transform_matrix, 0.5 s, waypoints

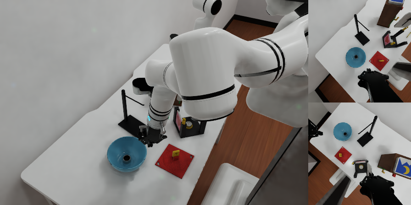R 307 -21 211, 4 8 -100, 67 -74 -4, 5. L 295 295 186, 20 -7 -98, -73 -68 -10, 3. Camera 53 686 799, 37 -63 -68, -85 -52 1
right matrix: 0.745 0.667 0.036 0.307 0.662 -0.744 0.083 -0.021 0.083 -0.038 -0.996 0.211; gripper: 0.005
left matrix: 0.655 -0.729 0.199 0.295 -0.733 -0.677 -0.068 0.295 0.184 -0.101 -0.978 0.186; gripper: 0.003

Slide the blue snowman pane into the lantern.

right matrix: 0.698 0.716 -0.004 0.302 0.716 -0.698 0.002 -0.024 -0.001 -0.004 -1.000 0.174; gripper: 0.000
left matrix: 0.653 -0.730 0.202 0.296 -0.732 -0.677 -0.078 0.295 0.194 -0.097 -0.976 0.186
